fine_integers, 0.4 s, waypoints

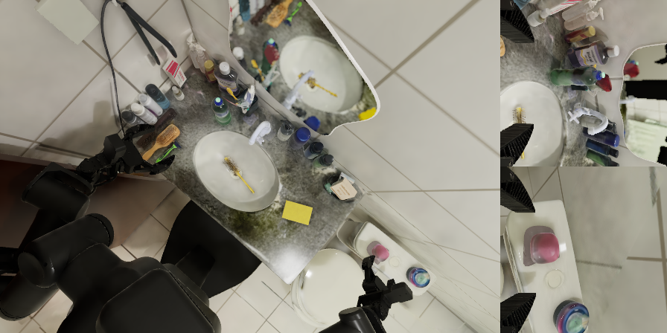R 434 -549 -26, 65 -13 -75, -19 -98 0, 105. L 264 338 226, 79 -19 -59, -24 -97 1, 105. Camera 317 25 1070, 7 7 -100, 65 -76 -1
43429,-54871,-2633,28574,-2771,10845,10464,26412,33836,22625,26823,-3167,13704,10520

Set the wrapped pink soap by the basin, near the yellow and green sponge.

44391,-54394,-2754,28562,-2802,10894,10468,26412,33836,22625,26823,-3167,13704,10520
